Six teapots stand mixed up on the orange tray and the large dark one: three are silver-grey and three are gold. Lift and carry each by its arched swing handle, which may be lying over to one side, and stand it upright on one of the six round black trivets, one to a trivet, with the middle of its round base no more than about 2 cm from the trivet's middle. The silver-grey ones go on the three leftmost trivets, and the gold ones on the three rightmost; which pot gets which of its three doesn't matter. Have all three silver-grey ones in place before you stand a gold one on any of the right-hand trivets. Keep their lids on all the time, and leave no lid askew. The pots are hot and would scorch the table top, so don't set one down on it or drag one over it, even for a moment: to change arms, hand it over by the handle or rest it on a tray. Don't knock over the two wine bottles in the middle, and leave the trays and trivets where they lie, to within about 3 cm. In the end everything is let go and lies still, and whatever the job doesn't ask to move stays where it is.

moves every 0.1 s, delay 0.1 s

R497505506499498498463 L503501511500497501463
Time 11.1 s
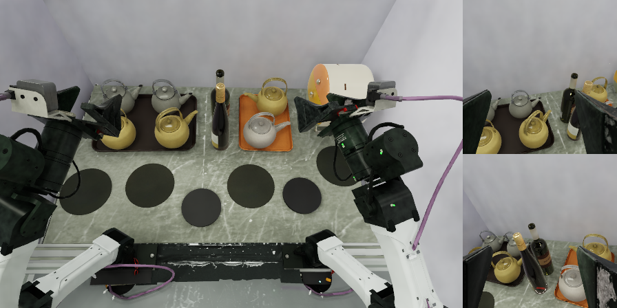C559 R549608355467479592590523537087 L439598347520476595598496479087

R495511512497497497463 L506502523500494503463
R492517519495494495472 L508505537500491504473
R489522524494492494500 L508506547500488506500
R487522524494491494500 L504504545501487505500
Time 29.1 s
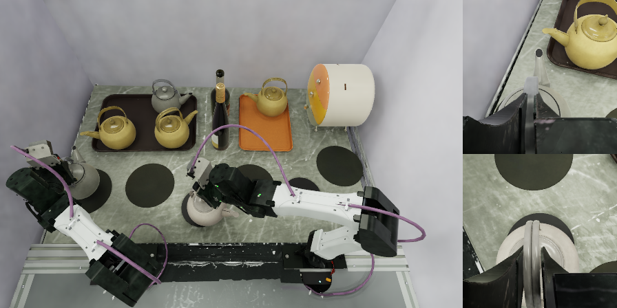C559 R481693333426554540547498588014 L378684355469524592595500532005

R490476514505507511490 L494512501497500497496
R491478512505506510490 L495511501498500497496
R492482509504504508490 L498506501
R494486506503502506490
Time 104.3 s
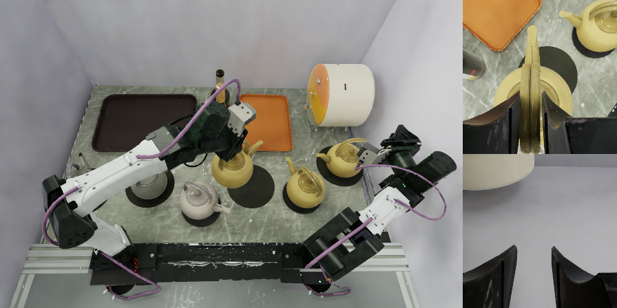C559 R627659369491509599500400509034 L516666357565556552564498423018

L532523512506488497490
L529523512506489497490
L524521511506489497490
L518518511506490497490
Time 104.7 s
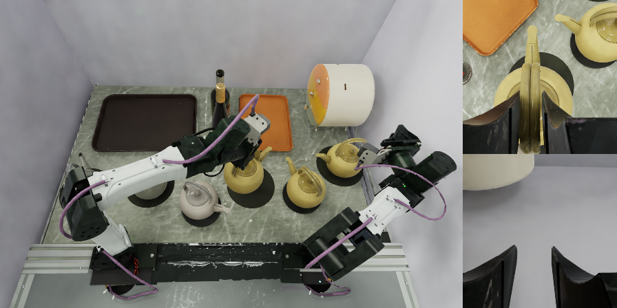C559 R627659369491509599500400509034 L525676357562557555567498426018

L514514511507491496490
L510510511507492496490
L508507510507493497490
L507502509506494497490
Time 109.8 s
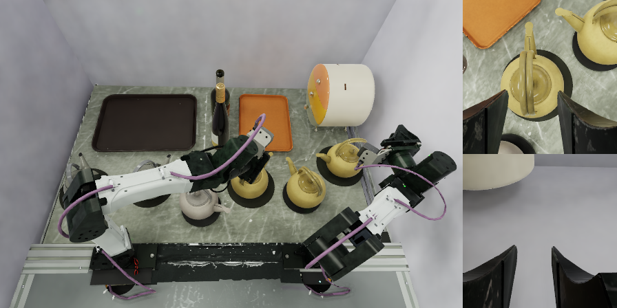C559 R627659369491509599500400509034 L525680353557555561573502431050

L500480502502500496500
L500482501502500496500
L500486501502500497500
L499493501
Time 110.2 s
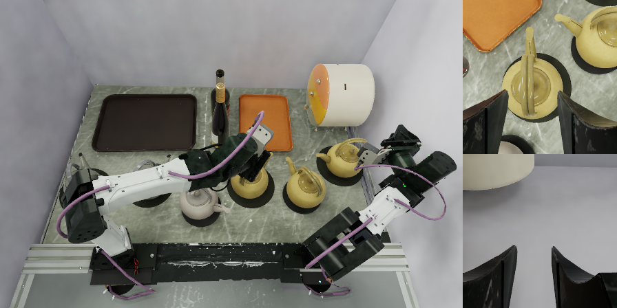C559 R627659369491509599500400509034 L525675353558552562573501431050

hold
L500502501
L501503500
L501503500
L501502501
L500503501
L500502501
L501502500
L501502500
L501502500
L500502501
L501502500
L501502500
L501502500
L500502501
L500502501
hold
L501502500
L501502500
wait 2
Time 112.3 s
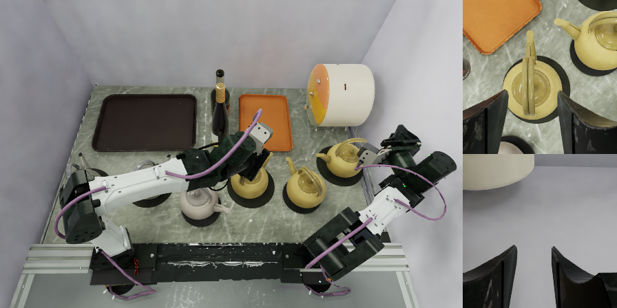C559 R627659369491509599500400509034 L525674353559551563573501431050

done
